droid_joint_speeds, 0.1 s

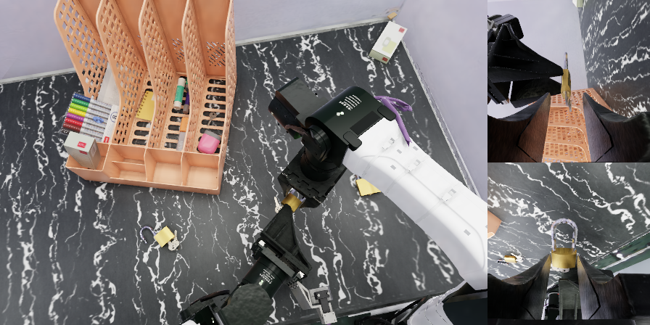R joints 26 104 97 -83 0 78, 279 -128 153, 0 -2 -100, -79 -62 1, 30. L joints -69 104 39 57 -18 88, 245 -99 143, 62 -77 -14, -8 11 -99, 37. Camera 146 -3 753, 34 -6 -94, -20 -98 -1

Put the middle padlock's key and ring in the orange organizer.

[0.00, 0.00, 0.00, 0.00, 0.00, 0.00, 1.00, 0.01, 0.00, -0.02, -0.02, 0.07, 0.01, 0.58]
